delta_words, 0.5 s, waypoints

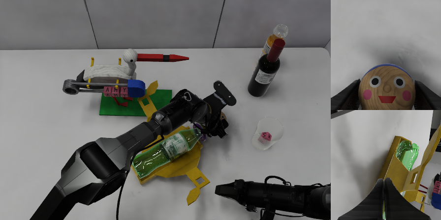R 139 790 181, -83 51 22, -49 -86 11, 0. L 149 834 400, 43 87 24, 53 -2 -85, 55. Camera 879, 0 89 46, 100 0 0

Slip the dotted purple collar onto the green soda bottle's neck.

R down 1 tipnear 1 tipleft 1 open 1 L left 2 down 10 near 4 tipaway 1 close 11
